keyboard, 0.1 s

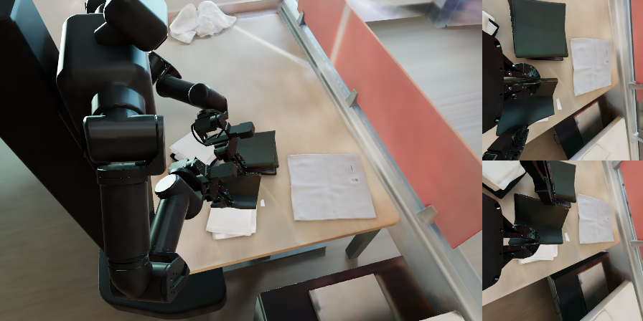R -40 994 549, 48 88 5, -2 7 -100, 9. L 10 995 675, 45 88 -17, -15 -11 -98, 10. Camera 1122, 0 81 59, 100 0 0

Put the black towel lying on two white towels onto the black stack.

R> d7 r5 w26 q1 x9 L> d7 r6 w27 q1 x10
